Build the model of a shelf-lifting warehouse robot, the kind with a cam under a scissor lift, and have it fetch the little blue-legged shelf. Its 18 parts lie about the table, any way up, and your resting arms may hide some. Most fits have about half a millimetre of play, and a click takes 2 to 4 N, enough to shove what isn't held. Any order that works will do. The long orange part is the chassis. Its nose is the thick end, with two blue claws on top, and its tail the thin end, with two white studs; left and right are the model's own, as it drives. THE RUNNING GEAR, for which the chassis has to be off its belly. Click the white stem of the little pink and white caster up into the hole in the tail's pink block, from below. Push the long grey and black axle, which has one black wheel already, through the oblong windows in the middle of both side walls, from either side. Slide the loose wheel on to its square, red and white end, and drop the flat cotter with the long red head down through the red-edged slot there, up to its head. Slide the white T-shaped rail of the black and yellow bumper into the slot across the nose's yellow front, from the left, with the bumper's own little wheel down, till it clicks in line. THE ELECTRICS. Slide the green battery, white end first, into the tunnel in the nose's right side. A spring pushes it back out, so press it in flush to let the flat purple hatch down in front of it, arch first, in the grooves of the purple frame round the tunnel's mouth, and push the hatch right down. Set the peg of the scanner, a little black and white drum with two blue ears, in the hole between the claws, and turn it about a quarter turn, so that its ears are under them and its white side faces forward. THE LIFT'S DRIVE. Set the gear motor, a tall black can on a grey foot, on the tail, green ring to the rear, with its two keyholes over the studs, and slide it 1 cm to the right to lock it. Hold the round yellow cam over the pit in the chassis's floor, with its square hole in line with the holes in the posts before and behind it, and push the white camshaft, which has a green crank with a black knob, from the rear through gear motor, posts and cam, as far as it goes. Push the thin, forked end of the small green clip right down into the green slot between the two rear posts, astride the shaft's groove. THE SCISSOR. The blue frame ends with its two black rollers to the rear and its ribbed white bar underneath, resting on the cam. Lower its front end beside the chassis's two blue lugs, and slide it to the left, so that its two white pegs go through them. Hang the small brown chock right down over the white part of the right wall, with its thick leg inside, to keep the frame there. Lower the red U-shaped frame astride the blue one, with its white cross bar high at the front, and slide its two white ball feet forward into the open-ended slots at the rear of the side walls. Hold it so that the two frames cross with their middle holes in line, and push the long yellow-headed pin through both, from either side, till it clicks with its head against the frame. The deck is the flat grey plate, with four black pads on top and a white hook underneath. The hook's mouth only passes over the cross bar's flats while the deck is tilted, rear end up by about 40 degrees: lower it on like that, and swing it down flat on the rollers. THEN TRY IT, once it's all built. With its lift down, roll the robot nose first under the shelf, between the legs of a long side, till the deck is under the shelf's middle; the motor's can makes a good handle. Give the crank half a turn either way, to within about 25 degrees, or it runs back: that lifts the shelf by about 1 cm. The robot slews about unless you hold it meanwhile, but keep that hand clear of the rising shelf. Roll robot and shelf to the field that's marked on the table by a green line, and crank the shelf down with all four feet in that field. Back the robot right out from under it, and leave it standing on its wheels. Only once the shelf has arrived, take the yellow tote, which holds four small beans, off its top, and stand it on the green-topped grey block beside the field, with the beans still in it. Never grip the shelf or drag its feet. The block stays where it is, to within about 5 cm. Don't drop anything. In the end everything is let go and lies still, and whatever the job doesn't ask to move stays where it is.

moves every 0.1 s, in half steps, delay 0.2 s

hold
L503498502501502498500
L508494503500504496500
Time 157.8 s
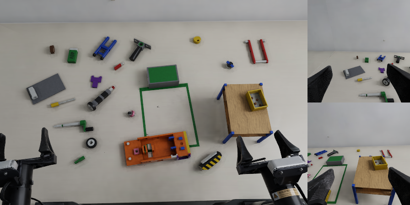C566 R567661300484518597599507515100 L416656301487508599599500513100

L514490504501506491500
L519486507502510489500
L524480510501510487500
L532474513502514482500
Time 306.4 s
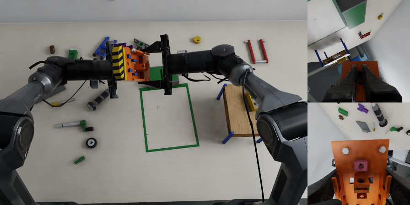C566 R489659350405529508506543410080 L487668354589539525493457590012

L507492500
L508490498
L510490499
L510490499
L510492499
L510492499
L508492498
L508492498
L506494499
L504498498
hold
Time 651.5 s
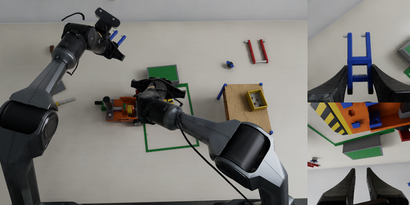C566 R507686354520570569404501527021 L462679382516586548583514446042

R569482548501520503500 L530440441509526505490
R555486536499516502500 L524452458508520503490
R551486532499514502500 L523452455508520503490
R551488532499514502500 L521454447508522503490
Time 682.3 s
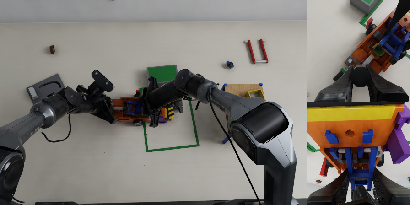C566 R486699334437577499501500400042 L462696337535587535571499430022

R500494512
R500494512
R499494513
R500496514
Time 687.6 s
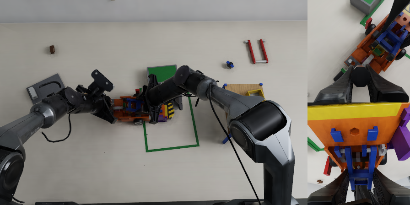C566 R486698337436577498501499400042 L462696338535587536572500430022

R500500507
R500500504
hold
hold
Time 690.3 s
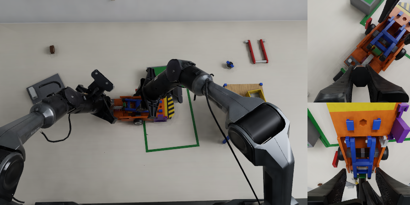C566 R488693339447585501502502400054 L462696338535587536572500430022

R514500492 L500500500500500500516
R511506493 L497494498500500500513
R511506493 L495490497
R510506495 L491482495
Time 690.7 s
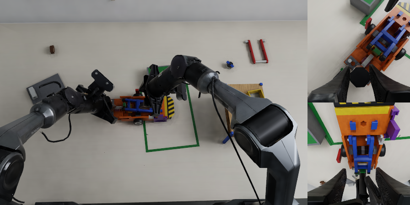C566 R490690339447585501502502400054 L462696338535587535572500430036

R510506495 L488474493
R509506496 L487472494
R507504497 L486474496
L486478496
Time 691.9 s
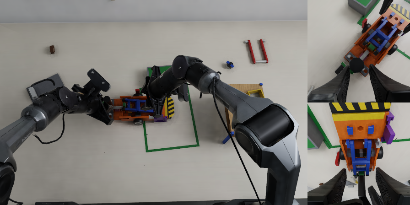C566 R491690338448586499502500400054 L461690335535587534570499429036

L494494501
L497498501
hold
hold
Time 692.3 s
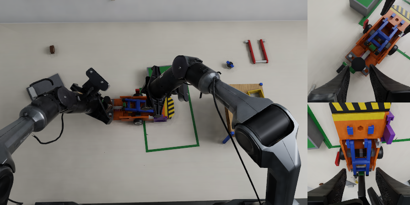C566 R491690338448586499502500400054 L460689335535587535571499430036

hold
L496492495
L493482493
L487470490
L485462486
L477460511506490501500
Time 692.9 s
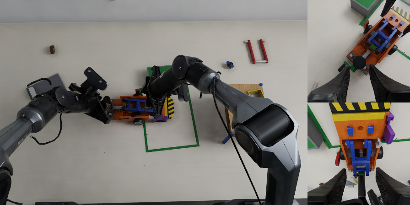C566 R491690338448586499502500400054 L459687335535587535571500430036

L470460540514482500500
L463462567522474499500
L457464584526470500500
L453468591526466500500
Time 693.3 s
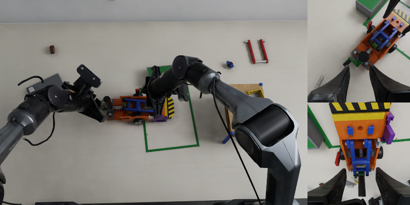C566 R491690338448586499502500400054 L455682335533586539575501434036

L450474592524464499500
L458486575519472500500
L455496573516472501500
L453504577514472500500
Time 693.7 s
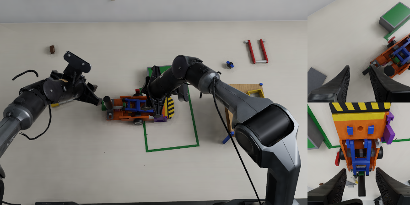C566 R491690338448586499502500400054 L448678347525580554586508449036

L455506573515472498500
L450512573515472498500
L448520573515472498500
L446522575515472498500
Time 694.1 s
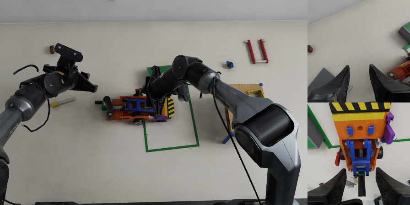C566 R491690338448586499502500400054 L441679357517576562592510463036

L442526575515472498500
L440526574515470498500
L441526569515472498500
L439528568517472496500
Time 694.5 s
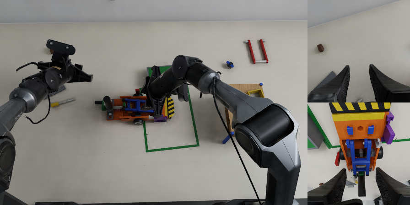C566 R491690338448586499502500400054 L433683367508572568597510478036

L437530567519472495500
L438530565519472495500
L438534563522474495500
L437534560522474495500
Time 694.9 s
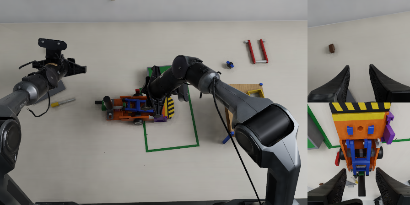C566 R491690338448586499502500400054 L423689376498568574599509494036

L439534556522476495500
L443530550522480495500
L450526542519482495500
L459520536517486496500
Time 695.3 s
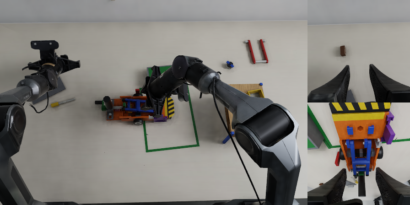C566 R491690338448586499502500400054 L413696384490561578599505509036

L468516532515488498500
L478508524513492498500
L482506522513494498500
L484506518510494499500
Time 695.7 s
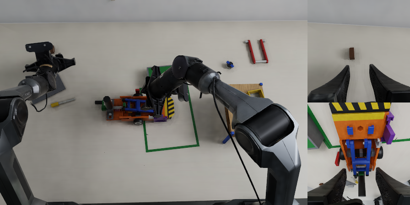C566 R491690338448586499502500400054 L407701388485557581598501518036

L484506518510494499500
L485506517510496499500
L482506517510494499500
L482506517510494499500
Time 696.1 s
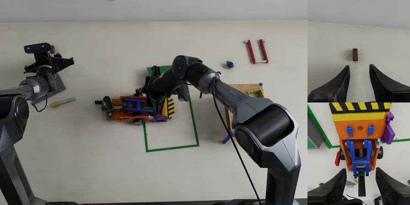C566 R491690338448586499502500400054 L405703390483554582598500521036

L488504516509496501500
L493500512507498500500
L495496511506500501500
L498496511506500501500
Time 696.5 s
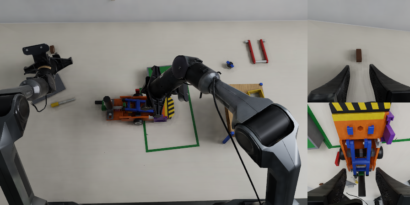C566 R491690338448586499502500400054 L403704391482553583597498523036

L498496511505500503500
L498496511
L500496507
L500498504
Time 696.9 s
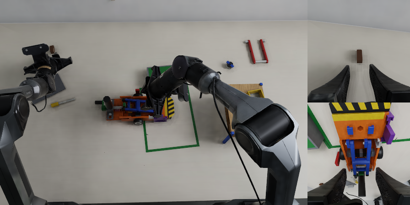C566 R491690338448586499502500400054 L402704391481552583597498523036

hold
hold
hold
hold
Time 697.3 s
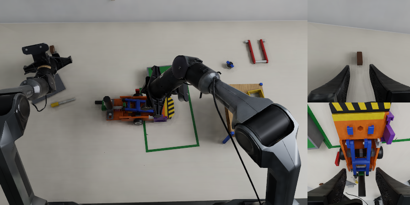C566 R491690338448586499502500400054 L402704392481551584597498523036

L498508511498500499495
L497514520498500499495
L499514521
L499518516
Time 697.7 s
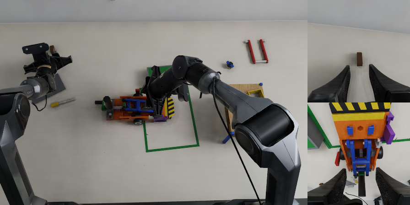C566 R491690338448586499502500400054 L402704393481550585597498523034

L497518512494500499500
L497518512494500499500
L498518511
L497516508
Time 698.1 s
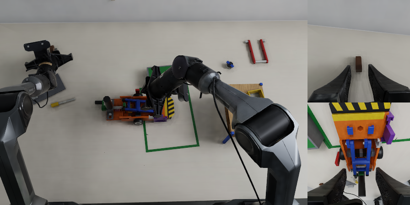C566 R491690338448586499502500400054 L402705397481550585597499522032

L496516507
L496514507
L496512502
L497510498
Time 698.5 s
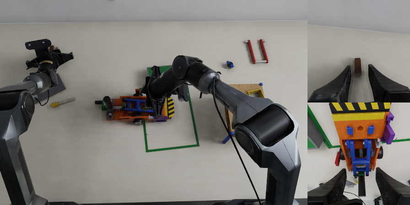C566 R491690338448586499502500400054 L402707399481550585598499522032

L498508496497498498469
L498508496497498498469
L498506496497498498483
L500506496497500498490
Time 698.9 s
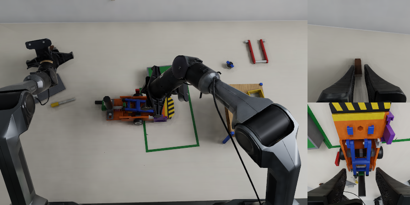C566 R491690338448586499502500400054 L401707400481550584598499522015

L499506497497500498490
L499506497498500499490
L500506496
L500504496
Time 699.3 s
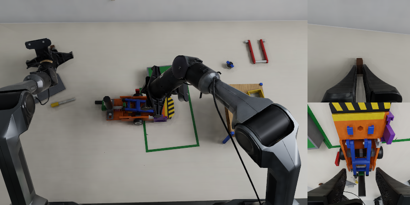C566 R491690338448586499502500400054 L401708400481551584597499522012

L500504496
L499504497
L499504497
L499504497
L499504497
L499504497
L499504497
L499504497
L499504497
L499504497
hold
L499504497
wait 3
R505480510504502505500 L500494500
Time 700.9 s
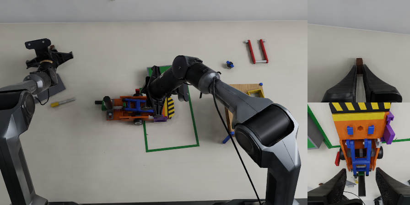C566 R491690338448586499502500400054 L401708400481551584597499522012

R511460521507504507500 L500486500
R517436529512508512500 L517476503498506503490
R521424534513508513500 L536468506497514508490
R516436527512506512500 L540466511499516509490
R519434526512506512500 L554458515499520513490
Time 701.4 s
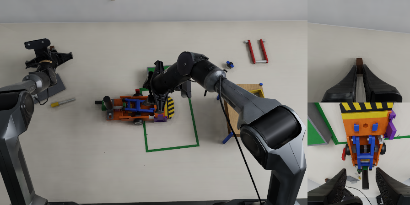C566 R493684342445584504498504400054 L401708399482552583598499522012

R519428526513506513500 L573450519500528519490
R522426525513506513500 L579446521500530519490
R525420525516508512500 L582440523502532520490
R527416524516508512500 L581436522503532521490
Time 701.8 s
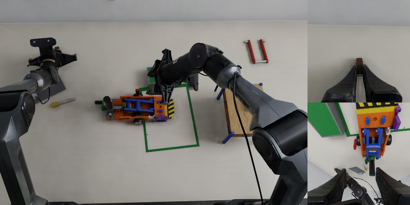C566 R497674346441580512493510401054 L407707398487557581599505513012

R527420521514506511500 L576434521506530520490
R528418520516506512500 L583428521508534521490
R529416518516506512500 L591426521509538524490
R522436514513504510500 L575432520509530520490
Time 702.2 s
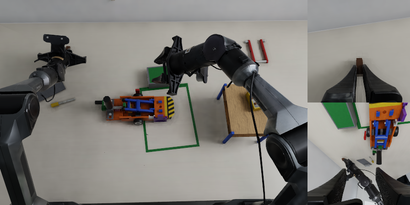C566 R502662350437575521487517402054 L418705397494560580599514497012

R519442512512504507500 L579434516510532522490
R518446509512504507500 L584432512508536526490
R513458506509502505500 L595432507506540528490
R507472504507502504500 L602434502505542529490
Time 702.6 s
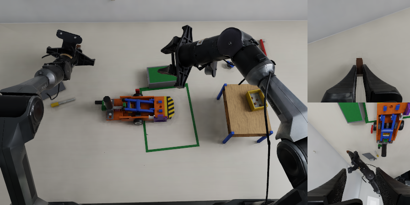C566 R506652351435570528483523404054 L428702396501562578595524480012

R501486503 L600438498507544530490
R499490502 L599440496507544530490
R498494503 L594444492507544530490
R498494503 L592448489508542529490
